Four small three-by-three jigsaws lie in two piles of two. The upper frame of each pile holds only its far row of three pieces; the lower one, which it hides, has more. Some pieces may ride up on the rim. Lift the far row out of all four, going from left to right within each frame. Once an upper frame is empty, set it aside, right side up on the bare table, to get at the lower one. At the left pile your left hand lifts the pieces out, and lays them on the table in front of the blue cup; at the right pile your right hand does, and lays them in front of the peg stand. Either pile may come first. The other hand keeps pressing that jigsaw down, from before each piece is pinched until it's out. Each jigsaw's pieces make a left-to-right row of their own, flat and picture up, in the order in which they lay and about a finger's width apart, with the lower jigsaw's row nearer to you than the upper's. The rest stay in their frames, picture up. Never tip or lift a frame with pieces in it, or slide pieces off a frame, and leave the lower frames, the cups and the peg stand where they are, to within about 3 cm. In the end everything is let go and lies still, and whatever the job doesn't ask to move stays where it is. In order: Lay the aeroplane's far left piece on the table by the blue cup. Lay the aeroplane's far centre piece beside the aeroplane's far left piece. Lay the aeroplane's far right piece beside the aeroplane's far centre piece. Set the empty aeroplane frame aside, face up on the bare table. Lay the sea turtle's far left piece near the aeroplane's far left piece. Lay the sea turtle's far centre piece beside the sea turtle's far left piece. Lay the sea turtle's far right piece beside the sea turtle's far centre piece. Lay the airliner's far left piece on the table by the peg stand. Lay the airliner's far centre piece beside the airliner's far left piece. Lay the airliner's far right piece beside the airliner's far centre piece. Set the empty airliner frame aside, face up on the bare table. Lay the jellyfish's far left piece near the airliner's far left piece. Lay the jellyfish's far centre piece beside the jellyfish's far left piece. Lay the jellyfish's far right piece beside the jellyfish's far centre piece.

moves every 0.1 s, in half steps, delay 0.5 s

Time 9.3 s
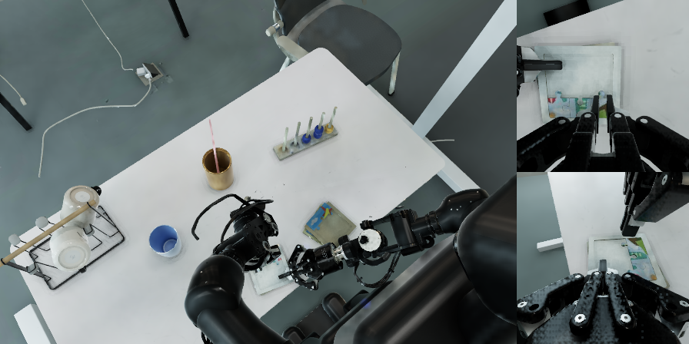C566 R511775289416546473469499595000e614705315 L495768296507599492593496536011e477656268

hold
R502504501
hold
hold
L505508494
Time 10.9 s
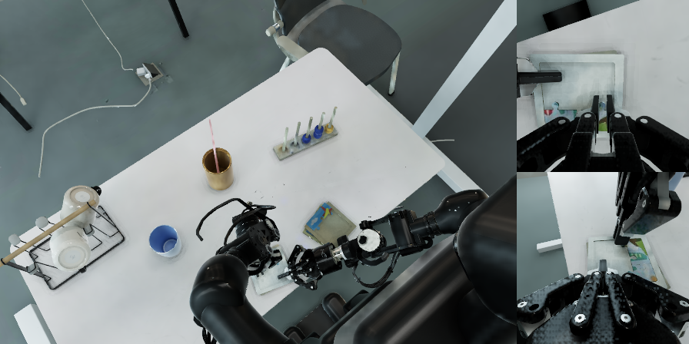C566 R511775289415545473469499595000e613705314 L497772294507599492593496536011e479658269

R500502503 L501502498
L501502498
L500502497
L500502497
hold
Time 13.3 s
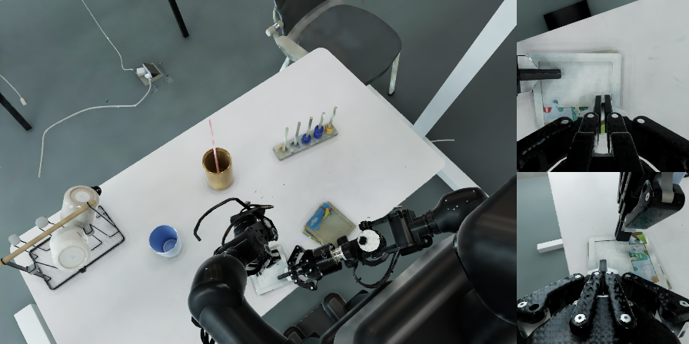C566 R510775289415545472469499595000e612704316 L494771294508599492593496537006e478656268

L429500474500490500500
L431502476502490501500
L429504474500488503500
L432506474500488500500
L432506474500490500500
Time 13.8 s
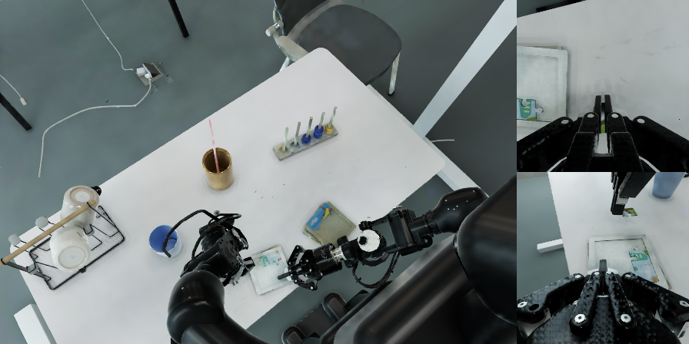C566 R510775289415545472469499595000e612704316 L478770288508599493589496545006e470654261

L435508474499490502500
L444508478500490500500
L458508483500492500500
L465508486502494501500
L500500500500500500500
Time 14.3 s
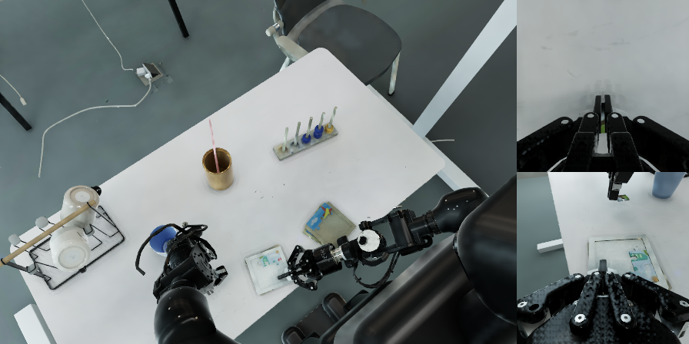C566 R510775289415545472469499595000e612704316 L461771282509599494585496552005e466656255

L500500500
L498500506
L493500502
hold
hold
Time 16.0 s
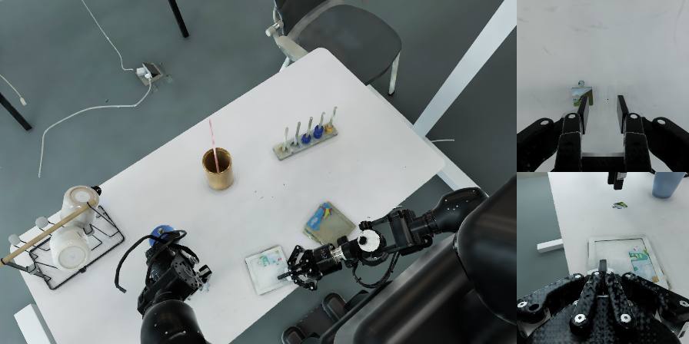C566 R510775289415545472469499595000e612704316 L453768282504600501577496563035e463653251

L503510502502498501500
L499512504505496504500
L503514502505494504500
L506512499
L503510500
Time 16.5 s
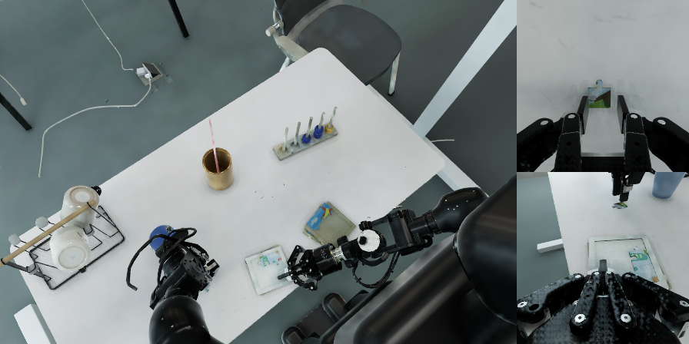C566 R510775289415545472469499595000e612704316 L457773286502600504575496566035e465657252

L500508503
L500508503
L502506501
L502504501
hold
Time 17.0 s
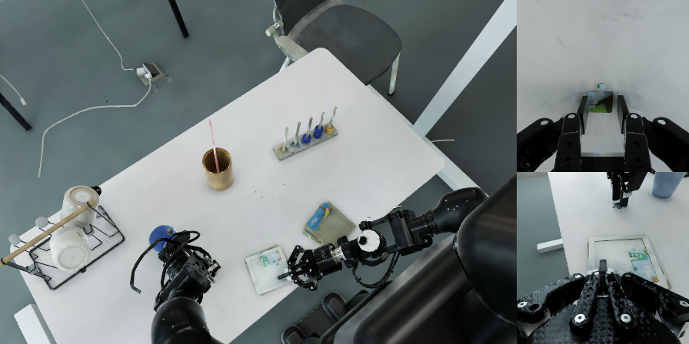C566 R510775289415545472469499595000e612704316 L457776286500600506573496568035e465659252

hold
hold
hold
L502500501500500500487
L502498501500500500487
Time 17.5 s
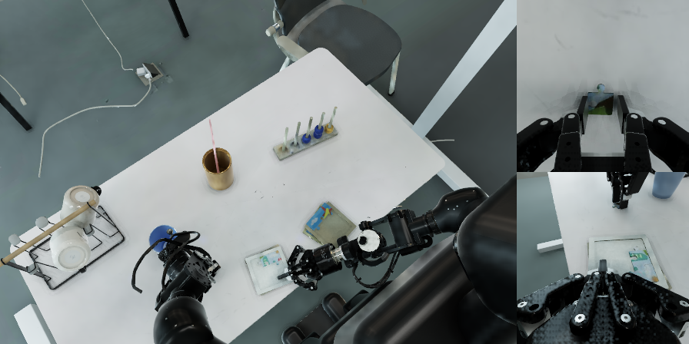C566 R510775289415545472469499595000e612704316 L457777286500600506573496568036e466660253

L503498502501500498490
L498496503
L497496500
L500496500
L500498500500500500506
hold
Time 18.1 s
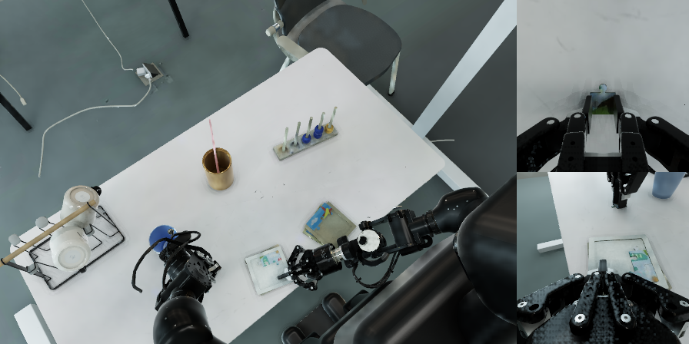C566 R510775289415545472469499595000e612704316 L457777286501600506573495568027e465660253

L496498502
L496498502
hold
hold
hold
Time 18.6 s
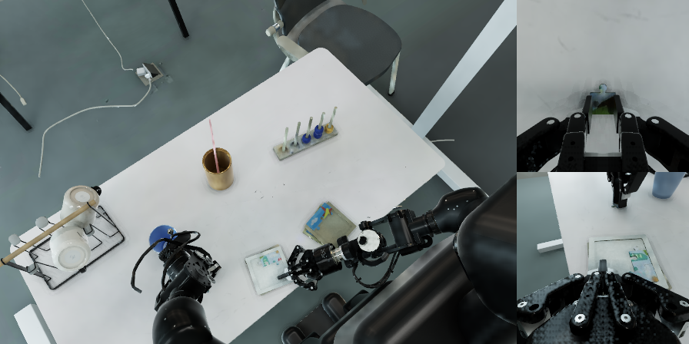C566 R510775289415545472469499595000e612704316 L457776286501600506573495568027e465659252

L499496502
L499494502
L500484503
L503478500
L480476493
L459476484500504500500
L444488478
L447498480500504503500
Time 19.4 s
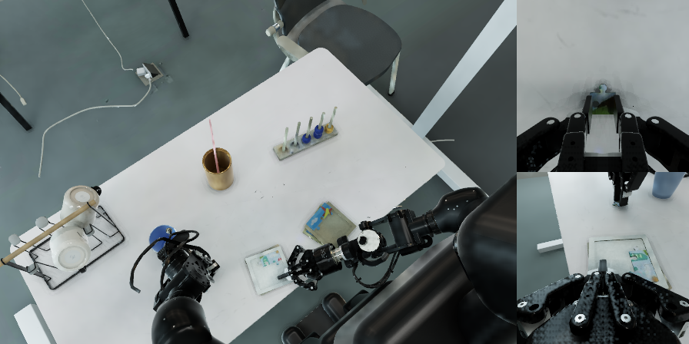C566 R510775289415545472469499595000e612704316 L457775287500600507573495568027e465658252

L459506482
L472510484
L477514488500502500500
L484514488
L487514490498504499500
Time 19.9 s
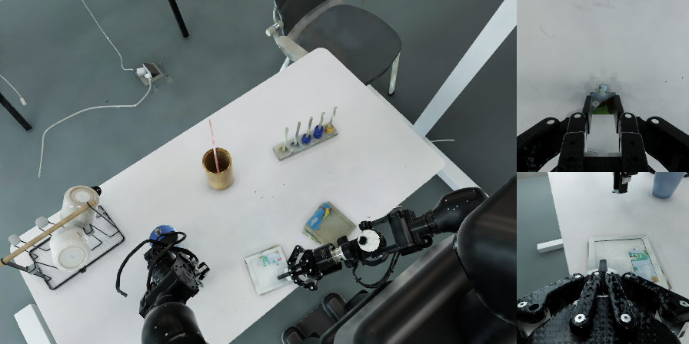C566 R510775289415545472469499595000e612704316 L449771284501600507575495566027e463655250

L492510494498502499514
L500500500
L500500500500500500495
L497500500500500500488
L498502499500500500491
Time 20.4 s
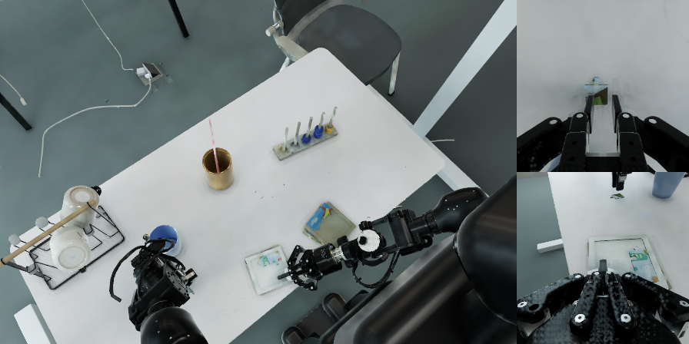C566 R510775289415545472469499595000e612704316 L442773281500600507576495564023e463658249

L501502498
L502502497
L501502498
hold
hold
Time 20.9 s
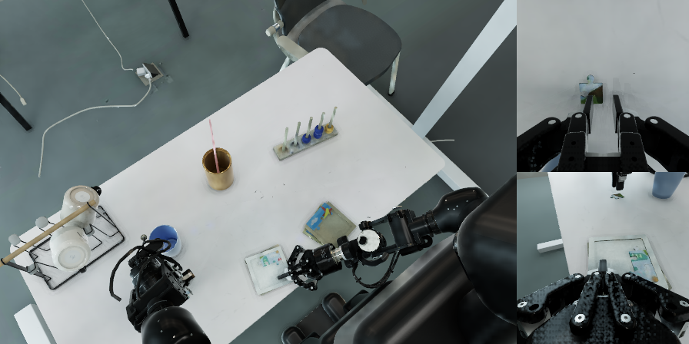C566 R510775289415545472469499595000e612704316 L441773281500600507577495564024e463659249

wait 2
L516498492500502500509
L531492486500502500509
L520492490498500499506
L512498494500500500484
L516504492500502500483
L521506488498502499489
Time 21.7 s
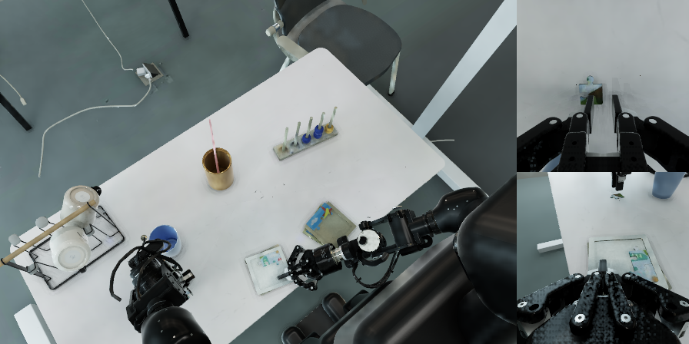C566 R510775289415545472469499595000e612704316 L441773281500600507577495564024e463659249

L508502493
L502506497
L500510500
L503514500
L503510500
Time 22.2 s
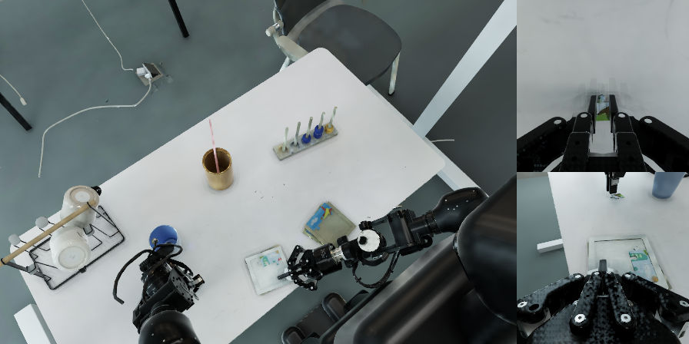C566 R510775289415545472469499595000e612704316 L447773278501600506578495562016e462656247

L502508501
L499508502
L500506503
L500506500
L499504502
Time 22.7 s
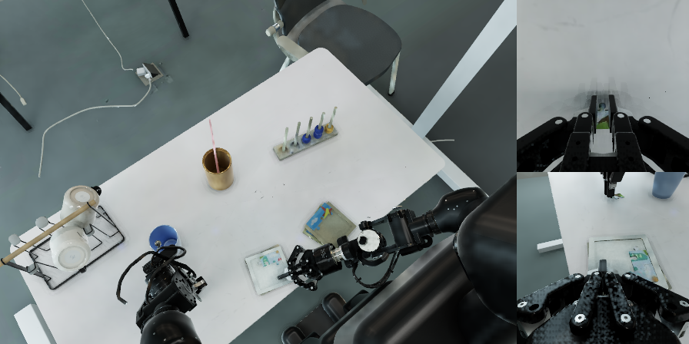C566 R510775289415545472469499595000e612704316 L449775277501600505578496562015e462658247

L500504500
L502504501
L502504501
L502504501
L503504500
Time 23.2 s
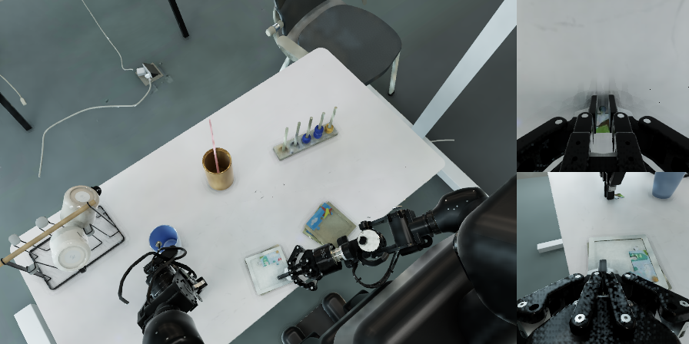C566 R510775289415545472469499595000e612704316 L448777277501600506578496562015e463659248

L503504500
L503504500
L503504500
L502504501
L502502501500502500492
L503502500500502500492
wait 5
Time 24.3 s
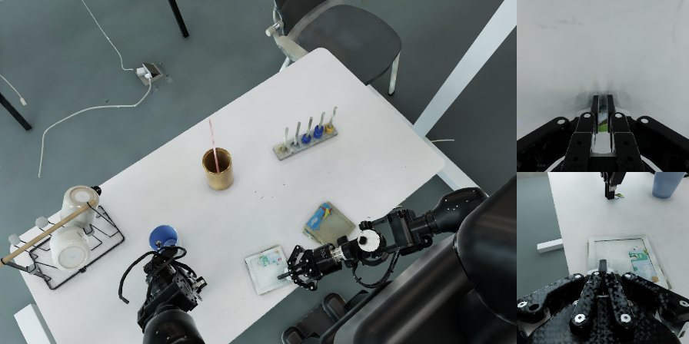C566 R510775289415545472469499595000e612704316 L448777277501600506579496562009e463659248

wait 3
L500498497
L500496497
L500490497
L497486500
L488490496
L483496492
L484498491
L489500492
L487502490
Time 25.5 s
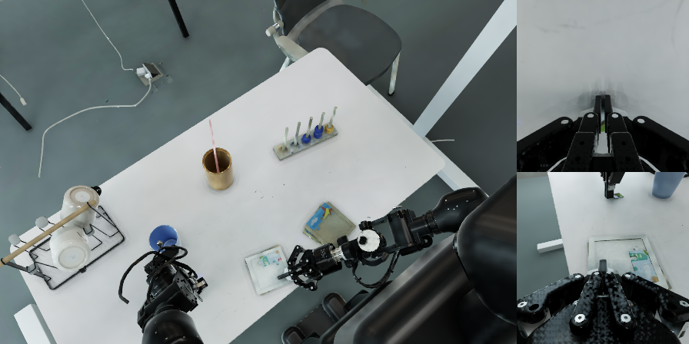C566 R510775289415545472469499595000e612704316 L449776277501600505579496561006e462658248

L484504491
L488504493
L495506496
L498508499
L500506500500500500507
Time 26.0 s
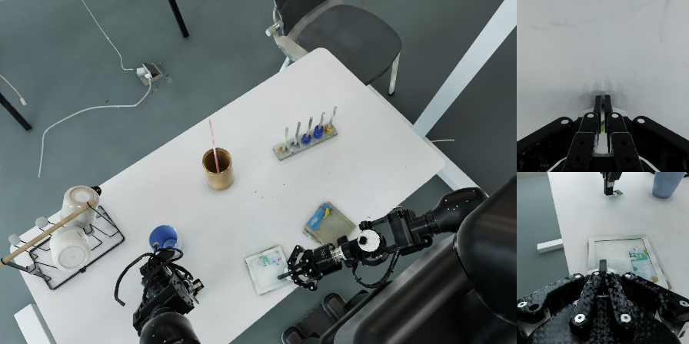C566 R510775289415545472469499595000e612704316 L447775276501600506579495561006e462658247

L500504500500500500507
L500502500500500500505
hold
hold
hold
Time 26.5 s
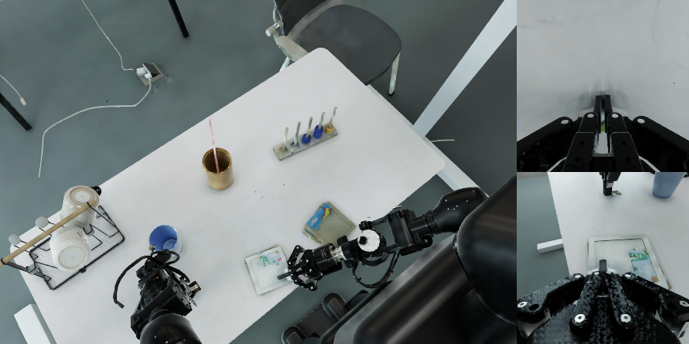C566 R510775289415545472469499595000e612704316 L445776275501600506579496562007e462659246

L502490501500486500500
L502480501500474500500
L514470511502468501500
L528468519502468501500
L547472528500468500500
L550478530500468500500
L556484532501470498500
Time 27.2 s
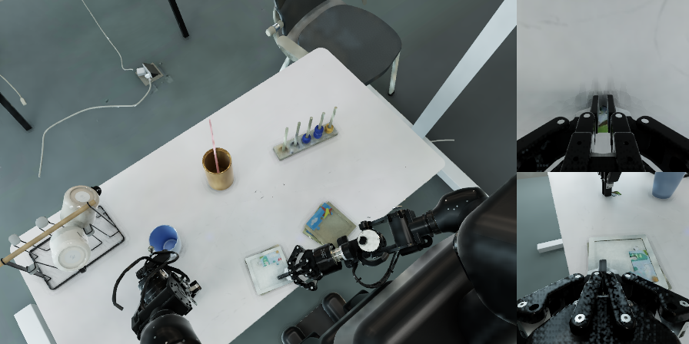C566 R510775289415545472469499595000e612704316 L445776274501600505574496567012e462658246

L559488532502470501500
L560492533500470500500
L563492532501470498500e516488535
L560494533501470498500e519486542
L559492534500472500500
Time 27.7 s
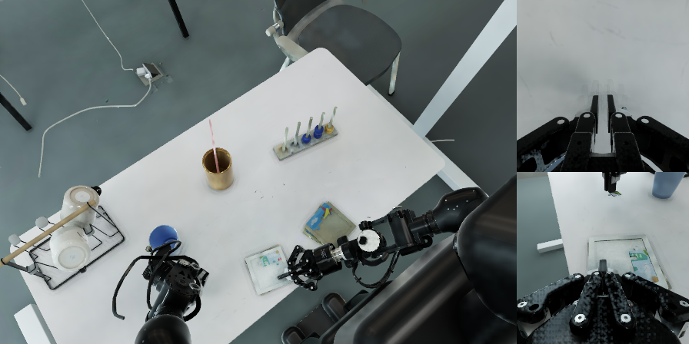C566 R510775289415545472469499595000e612704316 L454770279499600505551496586012e461653246

L560496533500472500500
L564498531500472500500
L563502530500470500500e529500542
L566504529498470499500e532500544
L556502532500476500500
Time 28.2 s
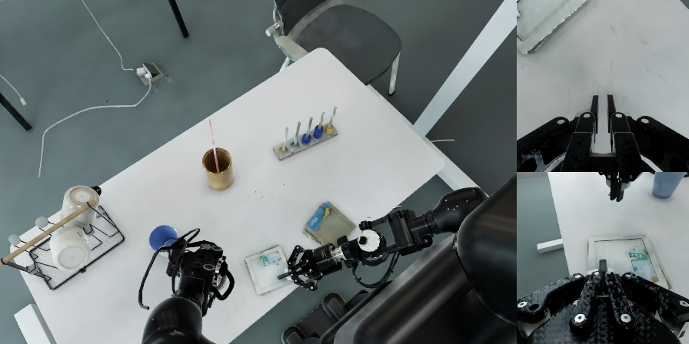C566 R510775289415545472469499595000e612704316 L469768287497600505523496597012e464651252

L548504529503478500500
L537508518500480500500
L532508514498482499500e522506524
L526508512500484500500e520502523
L518506513502488501500
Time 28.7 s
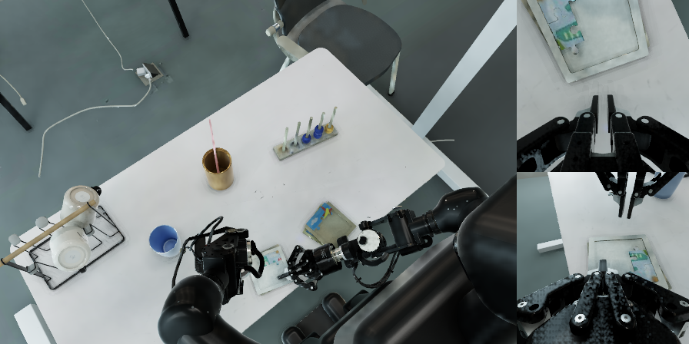C566 R510775289415545472469499595000e612704316 L484769295496600503495496600012e470653260

L514504511500488500500
L511504506500490500500
L511508506500488500500
L509512504500482500500e511506508
L509512504500480500500e513506510
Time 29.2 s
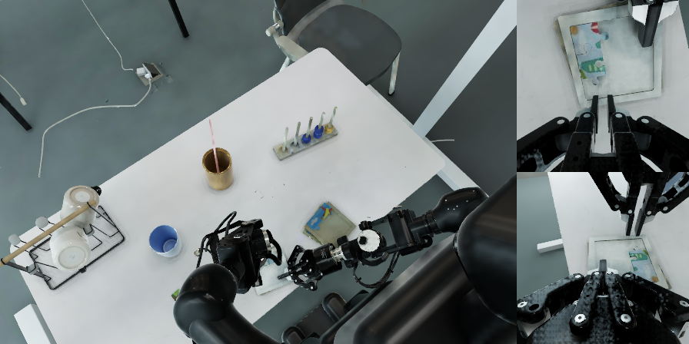C566 R510775289415545472469499595000e612704316 L492770299495600503478496597012e474656265

L503508502500488500500
L502502504
hold
hold
hold
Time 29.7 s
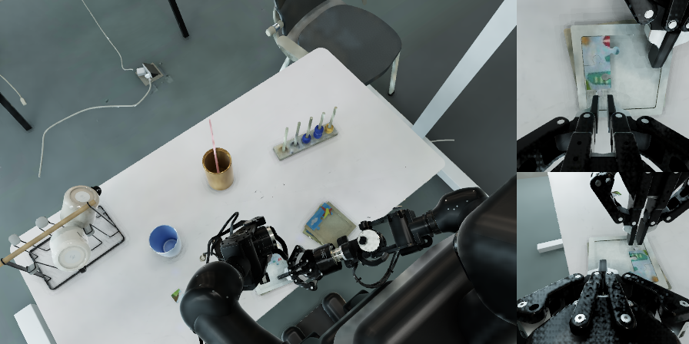C566 R510775289415545472469499595000e612704316 L494773300495600502465496594012e476658266

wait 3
L500504500
L500506500
L500508500
L500508500
L500506497
L500504497
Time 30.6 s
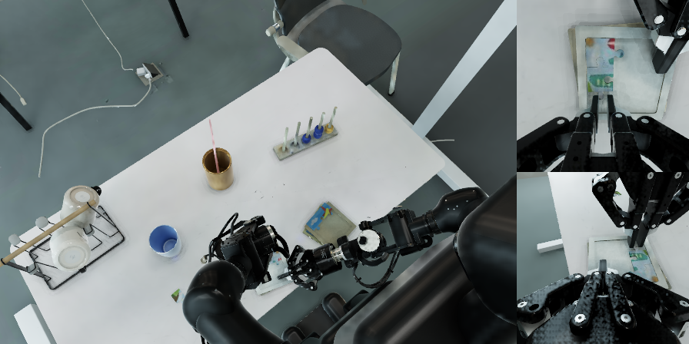C566 R510775289415545472469499595000e612704316 L494773301495600502462496592012e477659267

L500504497e507494508
L500502497e505494506
hold
hold
hold
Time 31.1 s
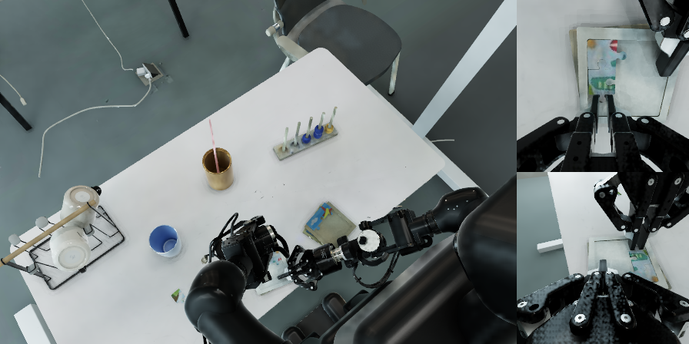C566 R510775289415545472469499595000e612704316 L495774301495600502462496592012e477660267

hold
L500502497500498500494
L500502497500500500494
hold
hold
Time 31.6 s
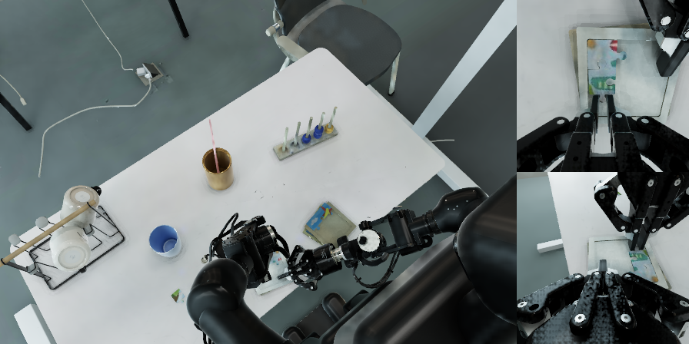C566 R510775289415545472469499595000e612704316 L495775301495600502462496592012e478659268

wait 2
L498498499
L497496500
L497486500
L498476503
L476478499502496501500
L455484494502492501500
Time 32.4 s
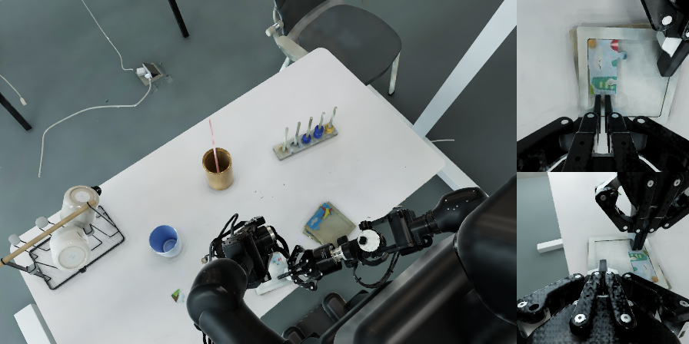C566 R510775289415545472469499595000e612704316 L495775301495600503462496592006e478659268

L438492486502490501500
L434494485502490501500
L432498484502490501500e482484484
L432500484502490501500e485486486
L433496490503492502500
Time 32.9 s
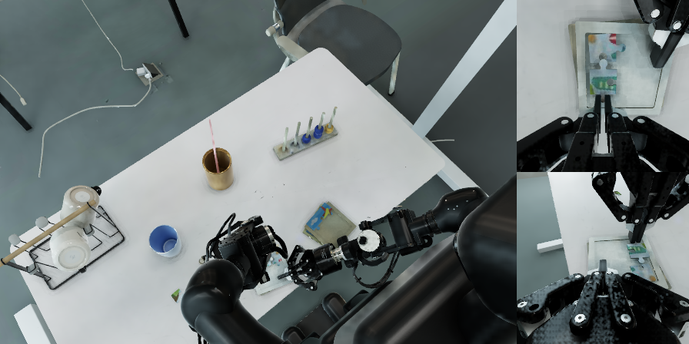C566 R510775289415545472469499595000e612704316 L492772299495600501461497592006e476656267

L434498488502490501500
L432500484500490503500
L430502483500490503500
L432504484502490501500
L432506484502490501500
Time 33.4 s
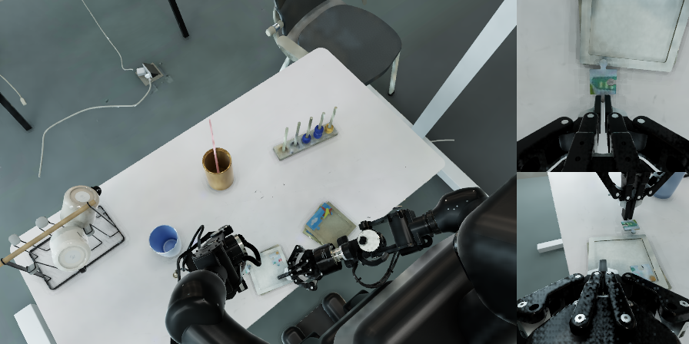C566 R510775289415545472469499595000e612704316 L477771294495600501454497589006e471653262

L438506483502492501500
L446506485502494501500
L457506488502494501500
L464506491500494503500
L472504494500494503500e505506506
